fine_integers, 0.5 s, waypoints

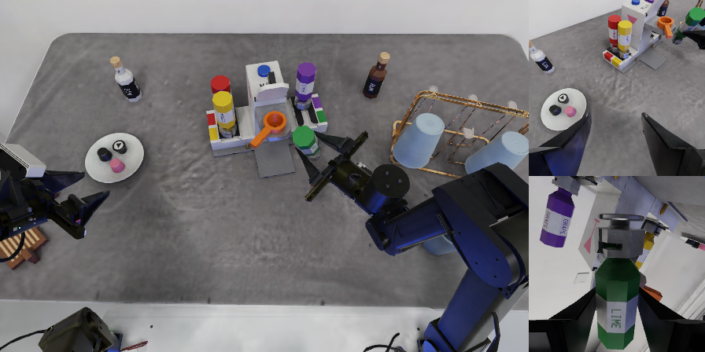R 376 -75 139, 71 70 0, -64 65 -40, 40. L 234 294 225, 65 -44 -61, -56 -83 1, 58. Camera -1 -3 726, 46 2 -89, 2 -100 -1
37648,-7533,13946,-8849,13038,2835,4031,23414,29379,22502,24970,-7501,12163,5811

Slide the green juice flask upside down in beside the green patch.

45485,-9892,12283,-4232,15349,3938,0,23400,29341,22493,24929,-7516,12178,5802
